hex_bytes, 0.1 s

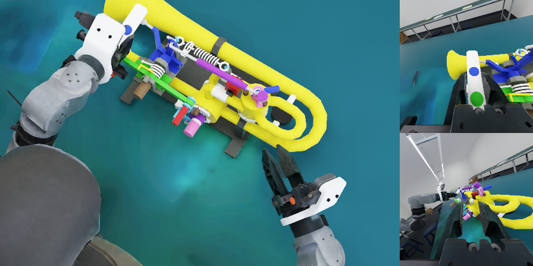R 115 764 259, -38 -15 91, 77 50 40, 26. L -131 777 486, 37 41 83, 85 20 -48, 24. Camera 949, 0 93 36, 100 0 0

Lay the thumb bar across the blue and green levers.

800800800800800800B017FA7EB7FE7EF80F805EEA
